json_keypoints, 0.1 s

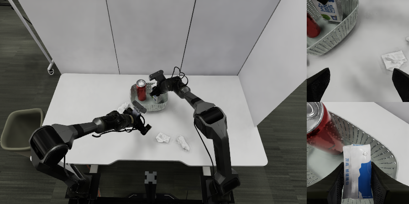R 491 -19 109, 44 34 -83, 62 -78 0, 35. L 281 50 129, 42 -39 -82, -68 -73 0, 99. Camera -146 -15 959, 55 1 -84, 3 -100 1
{"right": {"points": [438.7, -60.5, 208.9, 473.8, 2.2, 108.9, 508.2, -41.1, 109.1]}, "left": {"points": [230.4, 96.0, 227.3, 240.2, 6.1, 128.6, 321.0, 93.1, 128.8]}}

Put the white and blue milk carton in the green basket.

{"right": {"points": [440.0, -59.2, 186.0, 485.1, -10.8, 85.4, 497.6, -26.4, 85.5]}, "left": {"points": [230.3, 96.1, 227.4, 239.9, 5.8, 128.6, 321.3, 93.7, 128.8]}}
